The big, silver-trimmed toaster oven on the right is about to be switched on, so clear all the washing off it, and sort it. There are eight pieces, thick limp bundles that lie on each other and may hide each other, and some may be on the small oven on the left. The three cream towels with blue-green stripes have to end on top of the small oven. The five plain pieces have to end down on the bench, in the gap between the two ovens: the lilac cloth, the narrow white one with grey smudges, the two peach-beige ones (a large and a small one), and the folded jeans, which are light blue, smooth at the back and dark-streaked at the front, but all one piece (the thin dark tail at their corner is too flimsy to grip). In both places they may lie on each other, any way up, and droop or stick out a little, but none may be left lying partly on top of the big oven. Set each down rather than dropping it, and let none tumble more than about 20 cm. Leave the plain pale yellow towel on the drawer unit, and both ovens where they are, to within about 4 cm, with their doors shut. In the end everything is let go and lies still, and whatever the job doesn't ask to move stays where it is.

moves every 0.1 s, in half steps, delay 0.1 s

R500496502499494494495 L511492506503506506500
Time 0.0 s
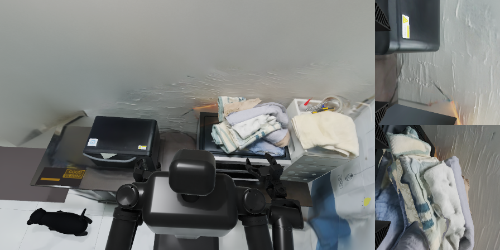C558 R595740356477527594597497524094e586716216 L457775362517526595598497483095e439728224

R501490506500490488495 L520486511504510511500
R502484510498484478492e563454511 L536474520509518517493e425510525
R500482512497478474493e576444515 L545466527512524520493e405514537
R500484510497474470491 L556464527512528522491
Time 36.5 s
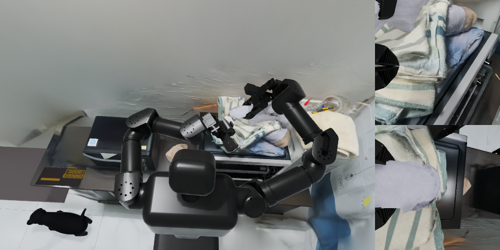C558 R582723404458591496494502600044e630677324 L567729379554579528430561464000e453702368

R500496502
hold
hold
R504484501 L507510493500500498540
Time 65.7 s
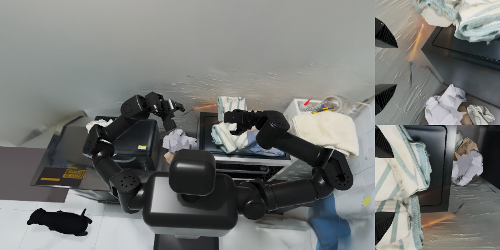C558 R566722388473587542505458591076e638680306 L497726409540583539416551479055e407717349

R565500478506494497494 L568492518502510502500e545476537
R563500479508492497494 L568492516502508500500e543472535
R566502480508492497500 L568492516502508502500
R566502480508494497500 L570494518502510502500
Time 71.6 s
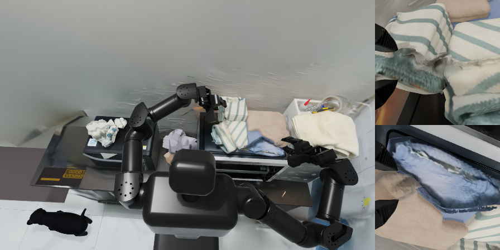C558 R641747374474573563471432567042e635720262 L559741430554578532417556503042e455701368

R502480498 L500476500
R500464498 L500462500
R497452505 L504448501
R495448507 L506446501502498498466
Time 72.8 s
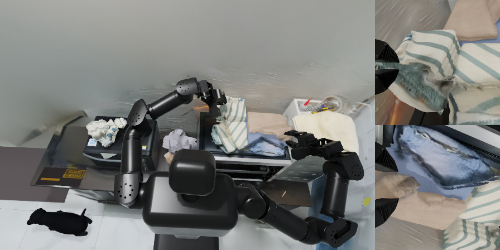C558 R639733376474574562472433569039e637716265 L560728430554577534419558499009e455695368

R500494502 L502494500
R500494502 L502494498
R500496502 L500496498
L500496500
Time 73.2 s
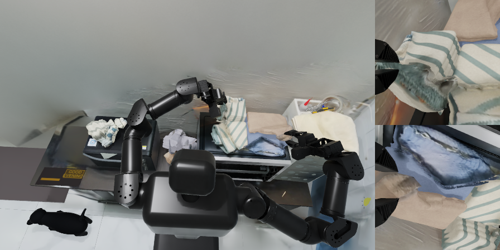C558 R639733376474574562472433569039e637716265 L560728429554577534419558499009e455695367

hold
hold
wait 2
R498494502 L504494497
R497486505 L506486497
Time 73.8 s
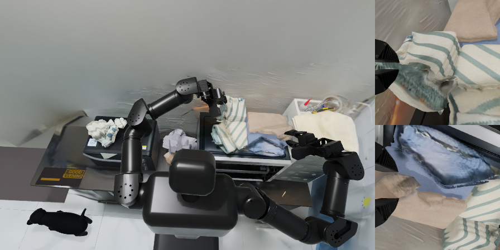C558 R639732376474574562472433568039e637716265 L560727429554577534419558499009e455694367

R493478507 L509476496500498498491
R492472510 L511470494
R488464514502500500490 L512464490499498496491
R489458516 L512458488499496496491
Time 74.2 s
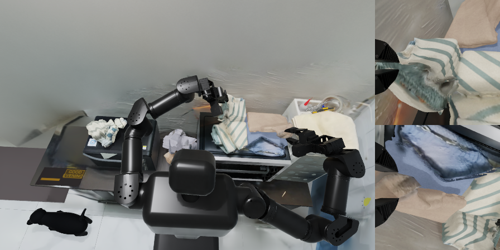C558 R638727378474574562472432568038e638714267 L561723429555576535419559498009e456693367

R485450519502498500490 L509454484499496496491
R483444521504498501490 L509452482500496498491
R482436525 L502450477498496498491e491470497
R481432528504498501490 L500448476497496496491e487468496
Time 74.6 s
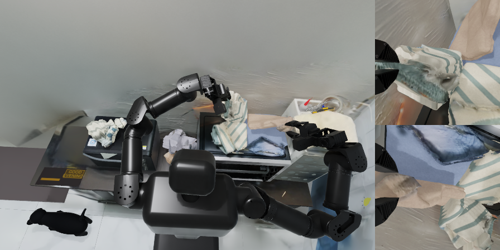C558 R635717382472572564472431567030e640711272 L563714426555576536421561494009e456689367

R475428531506496501477 L492452475498494498491
R477430530504498501494 L487456472496494499491
R475430531504496501500 L490452469495496497491
R473432531507494503500 L491450471495496497491
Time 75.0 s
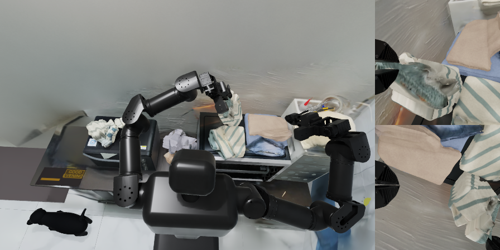C558 R629702388470569566472428563000e642705279 L561705420554576535422561489010e453685366

R477442529507496503500 L493470485
R481454522 L499486496
R485464517502498502500
R488474512 Le493486497
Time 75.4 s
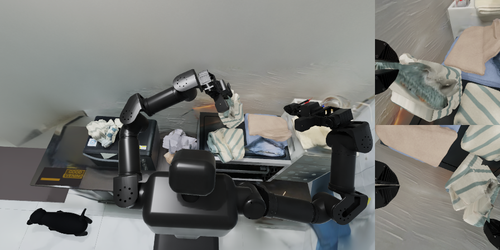C558 R624689394467566567471425559000e643699285 L560700417555576535422562487010e452682366

R494480511502498502500 Le493484495
R494482509 L496498503
R495484509
R495488507502498500500
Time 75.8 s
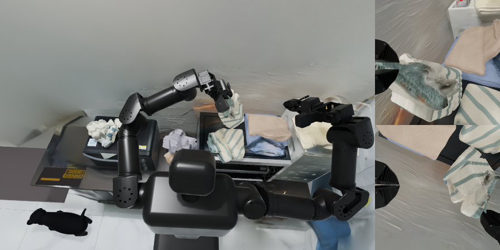C558 R622685396465565568471424558000e643696288 L560700417555576535422562487010e451681366

R497492505
R497492505
R495492505
R497492505
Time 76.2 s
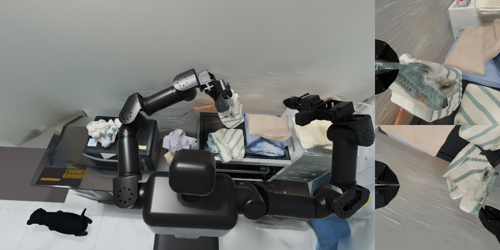C558 R621683397465564568470423557000e643695289 L560700418555576535423562487010e451680365

R498494502 Le493486497
Le493486497
hold
hold
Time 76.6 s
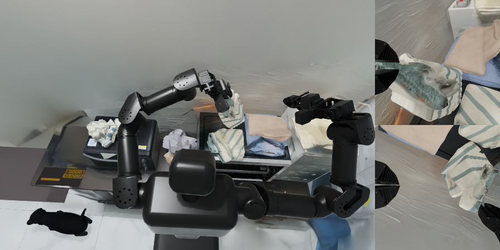C558 R621682397465564568470423557000e643694290 L560700417555576535423562487010e451679365

hold
hold
hold
hold
hold
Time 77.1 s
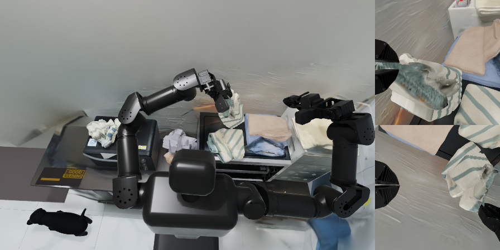C558 R621682397465564568470423557000e643694289 L560700418555576535423562487010e451679365

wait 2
R496510501501506504514 L494496501500498500491
R492518501499512508508 L488492502
R486530500498520513508 L478486504502496498491
R482538501497528515500 L472480503
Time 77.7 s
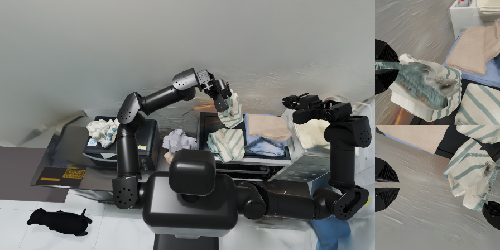C558 R620684398467563570478422559007e643697287 L558699418554576536423562486010e449679365

R477544498497530515508 L464474502502494498491
R473542497497530517506 L458472503502492498491
R473544497497530517509 L448472503502490498491
R475544498497530515507 L440474503502486498491
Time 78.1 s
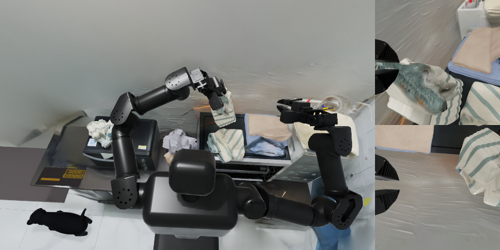C558 R616693398478560577506422563015e642703280 L549694419553575539425563482010e441678363

R475546498497530517510 L435480499502484498491
R473546499497530517507 L432486496500486498491
R475546498495530517510 L430494496500484500491
R473544499497530515507 L430498496500482500491
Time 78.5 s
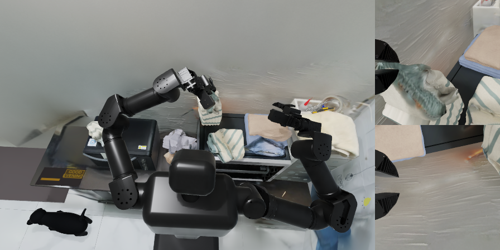C558 R613700398487560579528426561024e642704279 L536692419550574544428564474010e431678361

R473542499497530515510 L432504492500482500491
R471540499497528515507 L430506494500482500491
R476538500498530514509 L430506494502482502491
R478536500498530514507 L430504494502482502491
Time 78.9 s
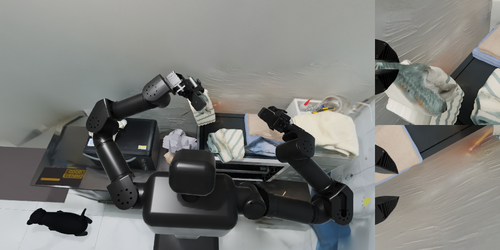C558 R609710398498561579551433553034e643700285 L522693418543575550432564463010e421679357

R480532502498530514510 L432506494500482502491e460518483
R484532503497534517507 L430508496500480500491e462522482
R484538501495538519510e492446544 L432510494500482498491
R484542499496544521507e492456544 L430508494500482500491
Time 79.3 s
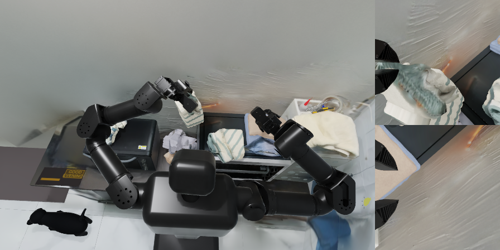C558 R604716399506562578567439543044e642692293 L507695417535575556438563454010e412681353

R482550499494546523505e491468542 L430506494500482502491
R483554497492548524500e492478538 L430506494500482502491
R485558497492546522500 L430508496500480500491
R486556498493538517500 L430510496500480500491
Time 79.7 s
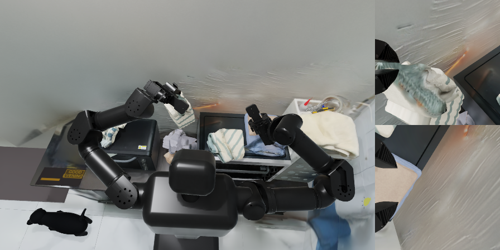C558 R600724399518566573584451523049e641686300 L492697416527576559444563446010e404683347

R484550499495532517500 L430512494500480502491
R481546497495530517500 L430514496500480502491
R485540497496526513500 L432516496500482500491
R487532498496520511500 L430518496498480500491
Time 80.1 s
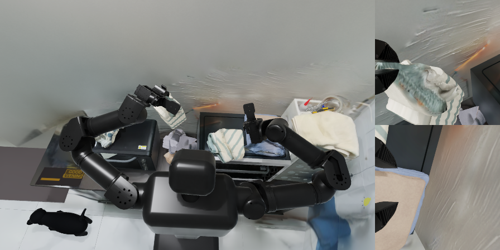C558 R597733399526570566593463502049e640685305 L478699415518576562452562438010e397684340

R493520497497510507500 L430522494498480500491
R500508498 L432526494498480502491
L432526496498480502491
L436528495498480500491
